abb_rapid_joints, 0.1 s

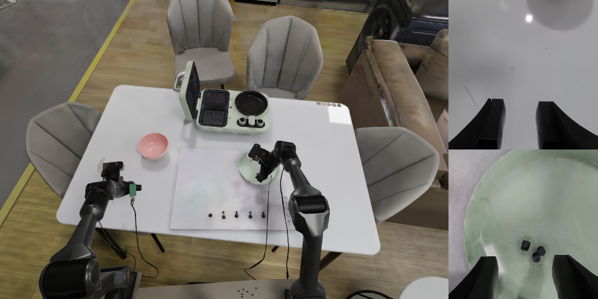R joints 8 128 -104 14 61 -63, 467 -162 56, 11 24 -97, 91 -41 0, 42. L joints 10 73 -43 -5 36 6, 292 347 143, 47 9 -88, 17 -98 -1, 24. Camera -99 -29 1029, 56 3 -83, 9 -100 3
T_ROB_R: MoveAbsJ [7.7,127.5,-103.7,14.5,61.4,-62.6], vmax, fine, tool0;
T_ROB_R: g_MoveTo 41.9;
T_ROB_L: MoveAbsJ [9.6,73.2,-43.2,-5.0,35.9,5.8], vmax, fine, tool0;
T_ROB_L: g_MoveTo 23.5;

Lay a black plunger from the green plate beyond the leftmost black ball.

T_ROB_R: MoveAbsJ [8.1,128.2,-104.4,14.4,61.4,-62.0], vmax, fine, tool0;
T_ROB_R: g_MoveTo 36.7;
T_ROB_L: g_MoveTo 23.3;
